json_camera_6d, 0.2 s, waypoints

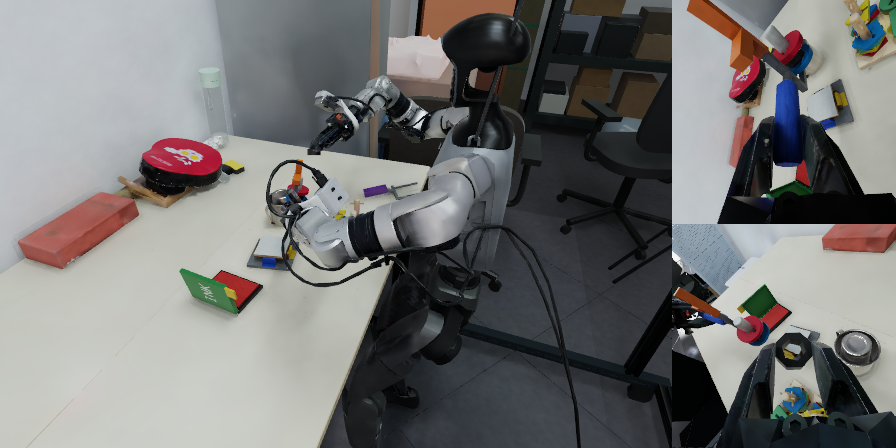R -47 -171 958, -72 66 -21, -41 -17 90, 28. L -85 -24 797, -31 -19 93, 57 75 34, 20. Camera 627, 0 -82 -57
{"right": {"position": [-0.047, -0.171, 0.958], "rotation": [-0.559, -0.729, -0.395, -0.412, -0.169, 0.895], "gripper": 0.028}, "left": {"position": [-0.085, -0.024, 0.797], "rotation": [0.761, -0.637, 0.124, 0.571, 0.748, 0.339], "gripper": 0.020}}

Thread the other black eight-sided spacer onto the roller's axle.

{"right": {"position": [-0.072, -0.157, 0.906], "rotation": [-0.589, -0.620, -0.518, -0.576, -0.127, 0.808], "gripper": 0.007}, "left": {"position": [-0.086, -0.024, 0.797], "rotation": [0.759, -0.639, 0.122, 0.574, 0.746, 0.337], "gripper": 0.008}}
